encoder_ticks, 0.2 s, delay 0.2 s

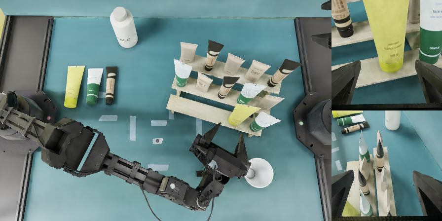R joints -24 -54 27 0 58 0, 90 -254 404, 33 80 -50, 92 -39 0, 62. L joints -24 59 -41 77 80 -103, -43 -155 102, 85 -45 -26, -48 -88 -5, 60. Camera -173 -2 778, 27 3 -96, 2 -100 -3
1776,1429,2353,2050,2706,2051,62,1775,2721,1579,2926,2960,872,60

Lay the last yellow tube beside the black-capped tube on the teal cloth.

1776,1429,2353,2050,2706,2051,62,1786,2717,1556,2938,2953,873,60
